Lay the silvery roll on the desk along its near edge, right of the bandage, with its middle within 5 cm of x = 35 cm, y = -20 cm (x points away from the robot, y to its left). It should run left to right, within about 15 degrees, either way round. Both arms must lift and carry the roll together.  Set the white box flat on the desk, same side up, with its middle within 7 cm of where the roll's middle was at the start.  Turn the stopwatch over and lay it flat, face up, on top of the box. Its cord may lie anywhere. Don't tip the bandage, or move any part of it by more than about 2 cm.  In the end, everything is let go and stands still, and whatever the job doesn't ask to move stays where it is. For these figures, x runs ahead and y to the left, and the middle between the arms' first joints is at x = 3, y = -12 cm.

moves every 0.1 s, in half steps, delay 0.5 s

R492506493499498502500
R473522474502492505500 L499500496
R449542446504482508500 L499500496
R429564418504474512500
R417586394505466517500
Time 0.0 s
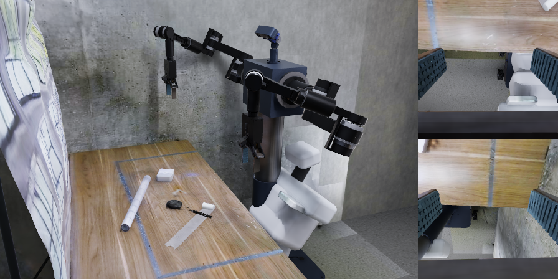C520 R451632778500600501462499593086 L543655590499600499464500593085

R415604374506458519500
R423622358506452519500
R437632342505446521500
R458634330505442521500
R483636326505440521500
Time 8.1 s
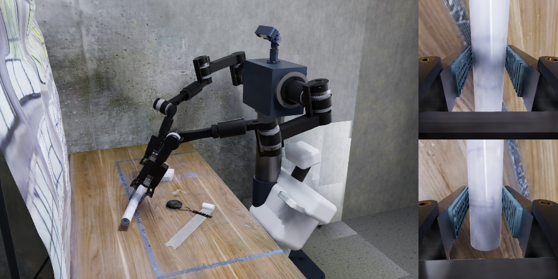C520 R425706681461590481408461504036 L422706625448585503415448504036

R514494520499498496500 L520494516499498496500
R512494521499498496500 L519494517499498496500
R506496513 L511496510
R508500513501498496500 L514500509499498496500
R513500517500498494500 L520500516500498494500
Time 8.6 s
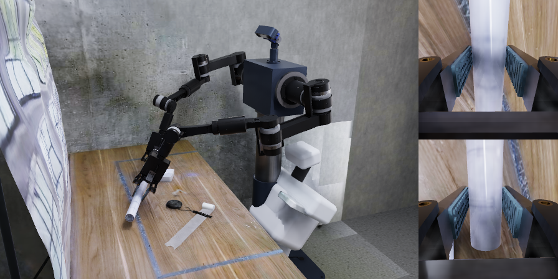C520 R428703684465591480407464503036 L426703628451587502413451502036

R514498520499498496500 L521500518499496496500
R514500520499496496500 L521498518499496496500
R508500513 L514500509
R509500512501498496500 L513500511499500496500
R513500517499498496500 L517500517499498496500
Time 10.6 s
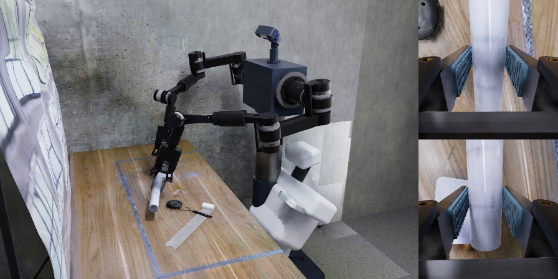C520 R441702699481595477402479495036 L444702644465594498406465494036

R514500520502498494500 L522500521
R515500518500498494500 L521500518499498496500
R511500512 L513500511
R511500512501498498500 L514500514501500496500
R516500516501498496500 L519500517501498496500
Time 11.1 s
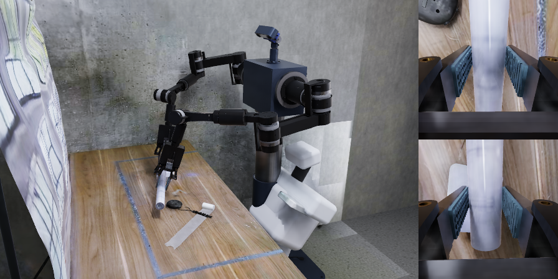C520 R444702704485596478402483492036 L449702648469595498405469492037

R515500518500496494500 L521500518499496496500
R515500518500496494500 L521500518500498494500
R511500512 L513500511
R511500512 L512498513501500498500
R513500517501498496500 L519500517499498496500
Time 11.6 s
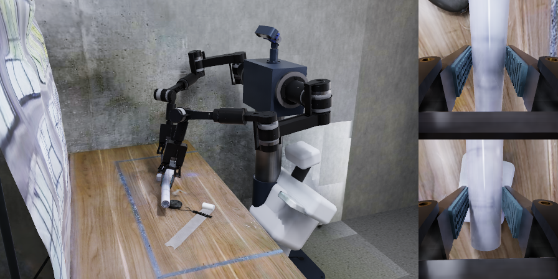C520 R448702708490597478401487490036 L454702652473596498404473490037

R515500518502496494500 L521500518500496494500
R517500519500496494500 L522500521502498494500
R511500512 L512500513
R511500512501498496500 L513500511501498498500
R514500515 L520500516499498496500
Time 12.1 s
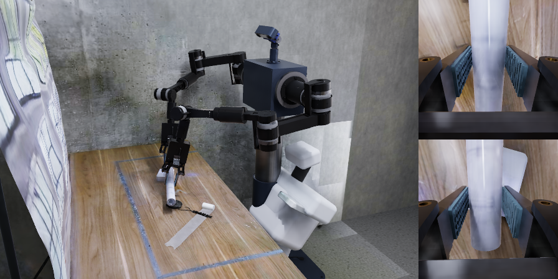C520 R451702711494597478401491488036 L459702656477597497404476488037

R515500518501498496500 L521500518500498494500
R517500519500496494500 L520500520500498494500
R511500512 L512500513
R511500512501498496500 L514500514501498498500
R514500515 L519500517501498496500
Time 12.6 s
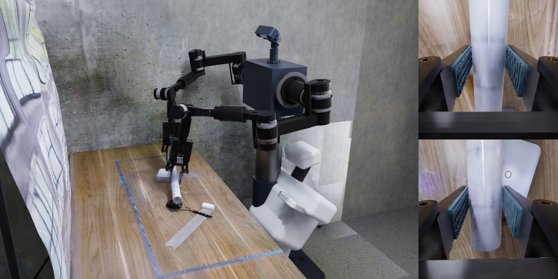C520 R455702716498598478401495486036 L464702660481598498403481485037

R517500519499498496500 L521500518502498494500
R517500519500496494500 L522500521502498494500
R511500512 L514500514
R511500512501498496500 L513500511499498497500
R513500517 L520500516499498496500
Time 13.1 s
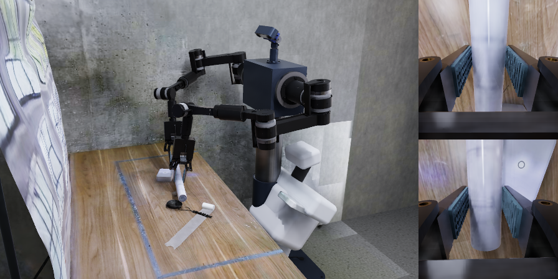C520 R459702720503598479401499483036 L469702665485599498403485483037

R517500519502498494500 L520500520502498494500
R517500519502496494500 L521500518502496494500
R511500510 L514500514
R509500512501498496500 L512500513
R514500515 L519500517501498496500
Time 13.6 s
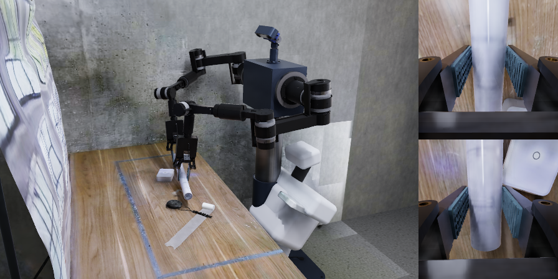C520 R462702723507598480402503481036 L473702669489599498402489481037

R517500519499498496500 L522500516500498494500
R515500518500498494500 L521500518500498494500
R511500512 L514500514
R511500512501498496500 L514500514501498498500
R514500515501496496500 L519500517501498496500
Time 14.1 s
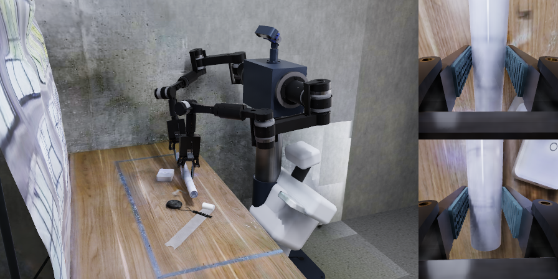C520 R465702727511598481403507479036 L478702672493600499403493478037

R517500519502498494500 L521500518502498494500
R517500519502498494500 L521500518502498494500
R511500512 L514500514
R511500512501498496500 L514500514501498498500
R514500515 L519500517501498496500
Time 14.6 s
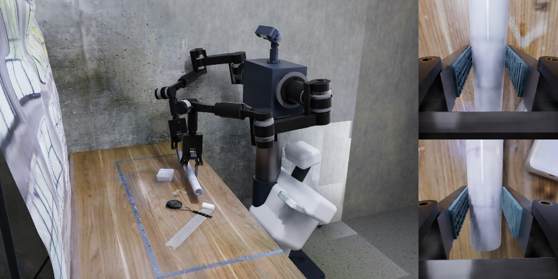C520 R469702731516597482403511477036 L483702677497600499403497476037

R517500519502498494500 L521500518502498494500
R517500519502496494500 L521500518500498494500
R511500512 L514500514
R509500512501500496500 L514500514501500496500
R514500515501498496500 L519500517501498496500
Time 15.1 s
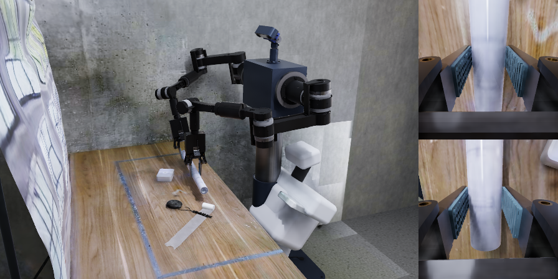C520 R473702735520597483404515475036 L488702681501600501403501474037

R517500517501498496500 L521500518501498496500
R517500519502498494500 L521500518502496494500
R511502512 L513500511
R511502512501498496500 L514502514501498496500
R514502515501498496500 L519502517
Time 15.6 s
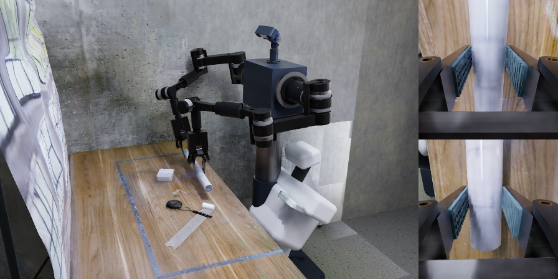C520 R476702738524596485406519473036 L492701685505600501404505472037

R516502516501498496500 L521502518501498496500
R517502519502498494500 L521502518502498494500
R511500512 L514502514
R509508510501498496500 L512508513501498496500
R512514513 L516514514
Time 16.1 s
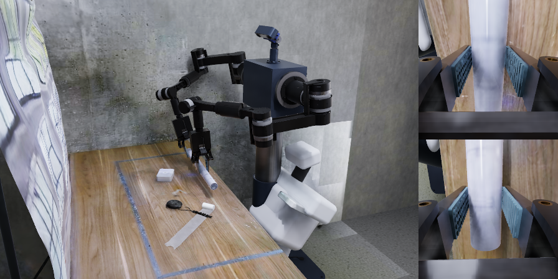C520 R480702742528595487407523471036 L497702689509600502405509470037

R516516516501498496500 L517514517501498496500
R514516515501498496500 L518514515
R511520510 L515520512501500496500
R506524508501498498500 L510526508
R504518506 L504520506
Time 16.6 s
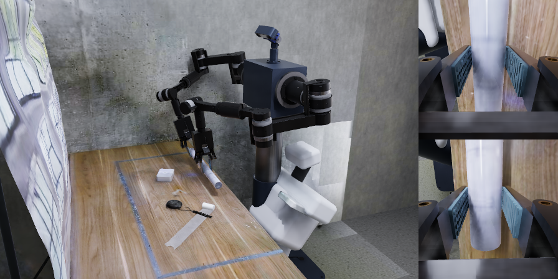C520 R483703746531594489408527470036 L501703693512599504406513469037

R503518503 L503518503
R502524501 L504524501
R504522501 L501522503
R504518501 L500518500500500500500
R502514501 L502514501
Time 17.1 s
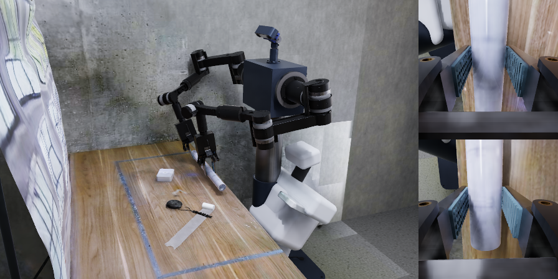C520 R486708749534593490410530469036 L505707696515599505407516468037

R500510500 L500510500
R500506500501500498522 L500506500500500500522
R502502501501500498522 L500502500500500500522
R502500501500500500519 L500500500500500500518
R500500500500500500506 L500500500500500500505
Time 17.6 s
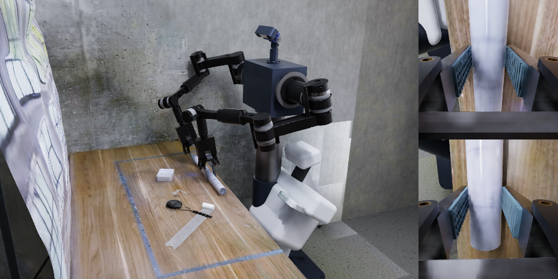C520 R487713749535593490410530469036 L506712697515599505407516468037

hold
hold
hold
R497490501 L498488499
R496478501 L498478499
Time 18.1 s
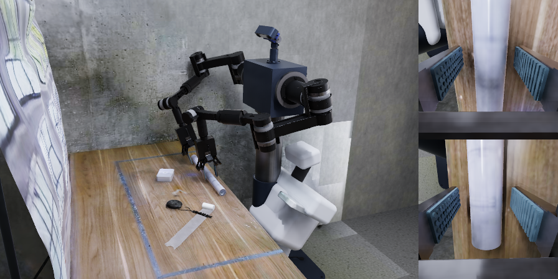C520 R486714749535593490410530469056 L506713697515599505407516467056

R494472500500500500528 L498474499500500500528
R493472502500500500528 L498474499500500500528
R495482502500500500522 L498482499500500500521
R496482501500500500506 L498480499500500500506
R496476501 L498474499
R497482501 L498484499
R496482501 L499484497
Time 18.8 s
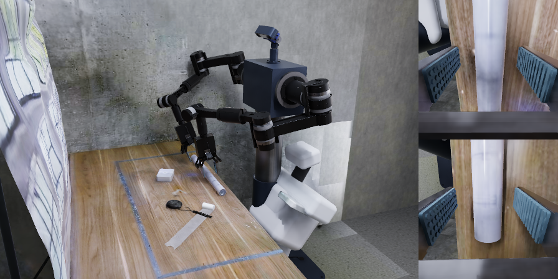C520 R486710749535593490410530468070 L505710697515599505407516467070

R495478502 L499476497
R497486501 L498486499
R500496500
hold
hold
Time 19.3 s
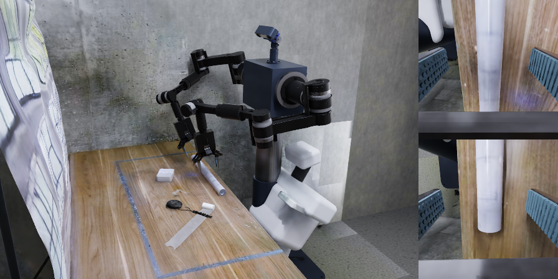C520 R485705749535593490410530468083 L504704697515599505407516467082

hold
R494502492497502501500
R484510469490508505500
R468520440482516509500
R452524419475522510500
R438520406472526513500
R427516402469530515500
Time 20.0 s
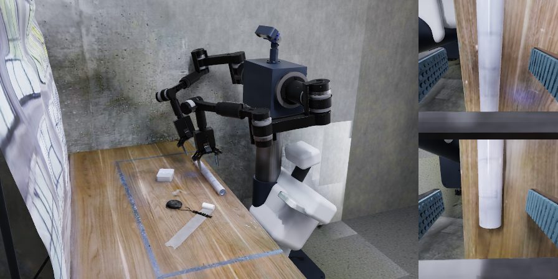C520 R484703749535593490410530468083 L504702696514599505407515467082

R416508402467530516500
R412500414469532516500
R413492429471530515500
R423490447474526512500
R441490462482520509500
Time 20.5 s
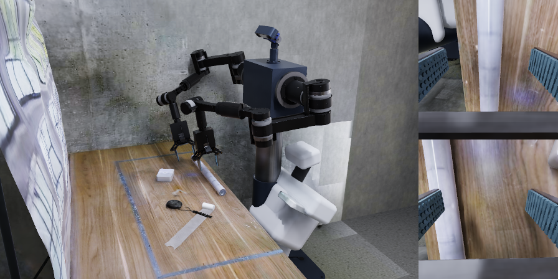C520 R470707727519591462402513483083 L504702696514599505407515467082

R465492479490512505500
R486498493495504502500
hold
hold
hold
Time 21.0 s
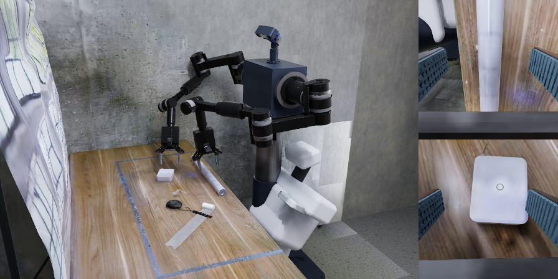C520 R449706710496579439400500507083 L504702696514599505407515467082

hold
L470504472501494503500
L396516393503480510500
L329526293501464515500
L319524221497456520500
L359516215495460520500
L420508294495472513500
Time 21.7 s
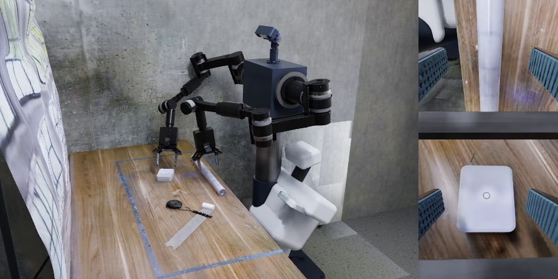C520 R447705709494578437400499509083 L503702696514599506407516467082

L471502413498488506500
L496500488
hold
hold
hold
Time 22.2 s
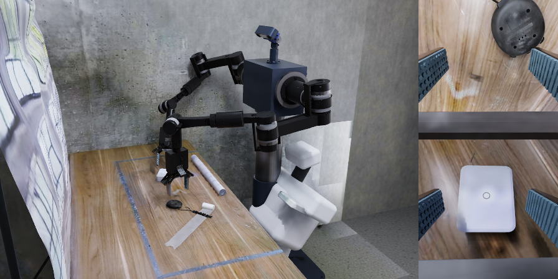C520 R447705709494578437400499509083 L466708638498600506420502440082

hold
R500512500 L499512502500502500500
R497524501 L499522504500506500500
R497516501 L498514506
R500516500501502498500 L499516502500504500500
R500524500 L500524500499506502500
R502518501 L500516500
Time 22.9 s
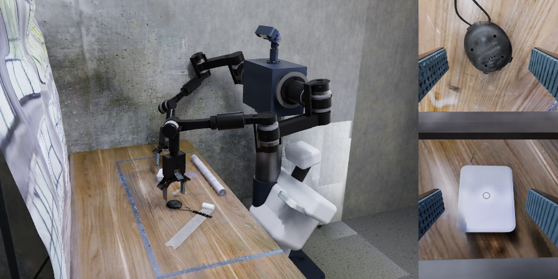C520 R447706709494578437400499509083 L464708632496600506421500439082

R500516500 L500516500
R500520500 L500520500
R503520499 L502520501
R501518498 L500518500
R500514500 L499514502
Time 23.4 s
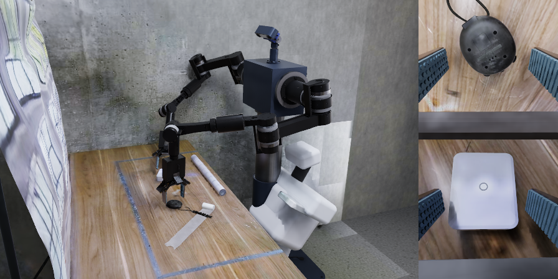C520 R446711710494578438400499510083 L463712633496600506419500442082

R500510500 L500510500
R500506500500500500494 L500504500500500500494
R501502498500500500494 L500502500500500500494
R501500498500500500489 L500500500500500500494
R500500500500500500489 L500500500500500500489
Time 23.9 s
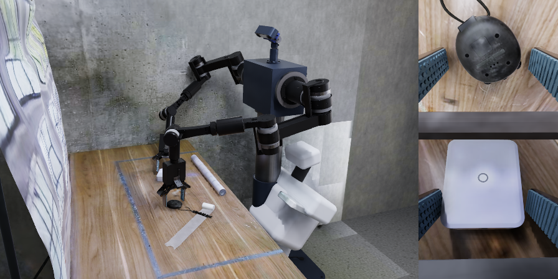C520 R446716710494578438400499510083 L463717633495600506418500442082

R500500500500500500489 L500500500500500500489
R500500500500500500494 L500500500500500500489
R500500500500500500494 L500500500500500500489
R500500500500500500494 L500500500500500500494
R500500500500500500504 L500500500500500500494
